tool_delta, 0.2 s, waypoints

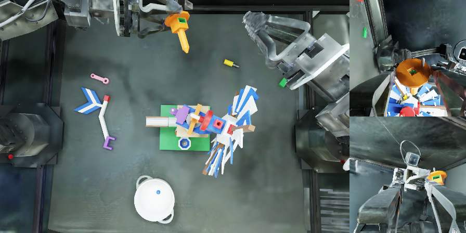R 103 289 158, -65 10 75, 34 93 17, 27. L -9 387 225, 98 21 3, 21 -98 -4, 47. Camera 694, -2 100 9, 100 2 0

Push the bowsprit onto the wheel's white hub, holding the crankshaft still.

R504496507499501505501 L510527501493504499455
